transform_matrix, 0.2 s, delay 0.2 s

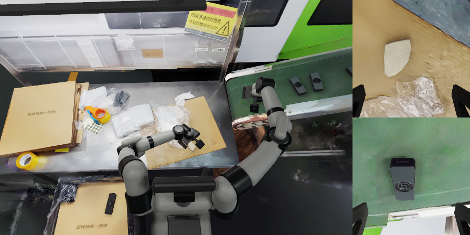R 552 -430 376, 40 -36 -84, 28 92 -26, 89. L 391 -61 102, -6 -7 -100, -71 71 -1, 89. Camera -130 16 1290, 51 0 -86, -2 -100 -1
right matrix: -0.873 0.278 0.401 0.552 0.131 0.925 -0.357 -0.430 -0.470 -0.259 -0.844 0.376; gripper: 0.089
left matrix: -0.704 -0.708 -0.063 0.391 -0.704 0.706 -0.075 -0.061 0.098 -0.008 -0.995 0.102; gripper: 0.089

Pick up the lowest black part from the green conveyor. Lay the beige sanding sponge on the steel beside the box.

right matrix: -0.877 0.284 0.387 0.554 0.140 0.923 -0.359 -0.436 -0.459 -0.260 -0.849 0.371; gripper: 0.090
left matrix: -0.724 -0.686 -0.071 0.395 -0.683 0.728 -0.059 -0.070 0.092 0.006 -0.996 0.099; gripper: 0.090
